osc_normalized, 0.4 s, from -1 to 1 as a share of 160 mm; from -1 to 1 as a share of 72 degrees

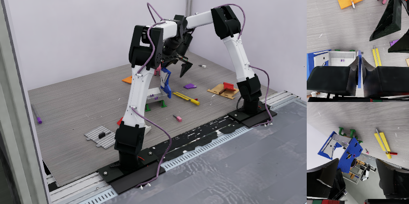R 356 -157 107, -13 61 -78, -51 -71 -48, 89. L 329 -79 164, 68 -11 -72, -16 -99 0, 8. Camera -726 720 745, 71 -50 -50, -58 -82 0

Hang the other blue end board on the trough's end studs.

[0.000, 0.000, 0.000, 0.000, 0.000, 0.000, -0.99, 0.007, 0.055, -0.006, 0.000, 0.000, -0.003, 1.00]
